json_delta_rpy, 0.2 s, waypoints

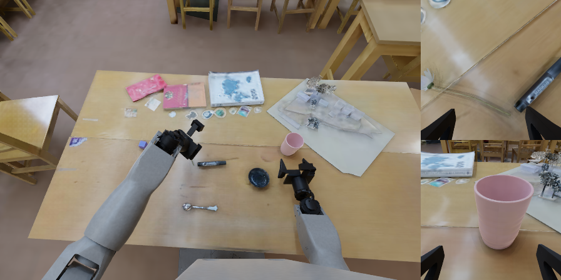R 478 -284 78, 97 0 -25, 0 -100 0, 89. L 533 140 124, 37 -28 -89, -67 -74 -5, 68. Base. Head 0 63. Camera 162 58 902, 45 1 -89, 0 -100 -1

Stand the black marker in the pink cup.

{"right": {"position": {"x": -1.5, "y": -1.2, "z": -2.5}, "rotation": {"roll": 0.0, "pitch": 0.3, "yaw": 0.0}}, "left": {"position": {"x": -26.5, "y": -61.1, "z": -27.6}, "rotation": {"roll": 7.1, "pitch": 10.4, "yaw": -18.8}, "grip": 0.63}}
